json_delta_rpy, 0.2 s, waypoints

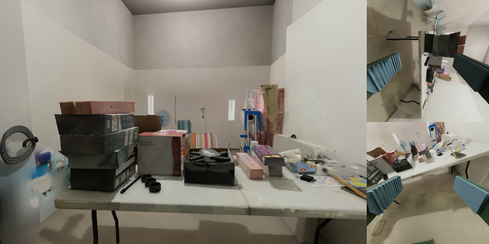R 344 -475 251, 93 -2 -37, -14 -94 -30, 86. L 336 477 264, 94 1 -35, 35 2 94, 86. Base. Head 0 6. Camera 114 -2 424, 99 1 -10, 1 -100 0

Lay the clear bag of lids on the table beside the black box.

{"right": {"position": {"x": 0.0, "y": -0.4, "z": 0.1}, "rotation": {"roll": -0.1, "pitch": -0.3, "yaw": 0.0}}, "left": {"position": {"x": 0.4, "y": 1.0, "z": -0.5}, "rotation": {"roll": 0.2, "pitch": -0.2, "yaw": -0.1}}, "base": {"forward": 18.9, "left": 1.4, "turn_left": 2.3}}
